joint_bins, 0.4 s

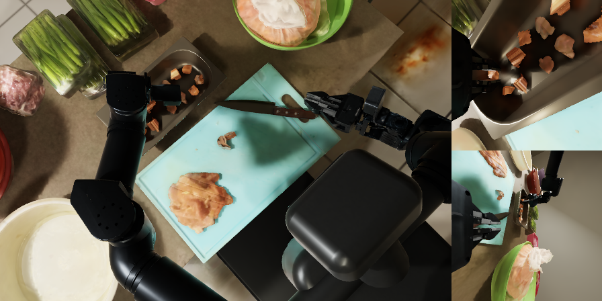R joints 72 -20 -15 -149 -22 3 9, 253 -234 132, 90 32 -28, 32 -95 -6, 8. L joints -78 15 -104 -57 -14 11 -79, 571 138 34, 6 27 -96, -80 59 12, 22. Camera 206 108 1012, 11 -11 -99, -68 -73 0

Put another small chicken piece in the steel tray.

128 128 128 128 128 128 128 22 130 125 127 135 128 125 130 83
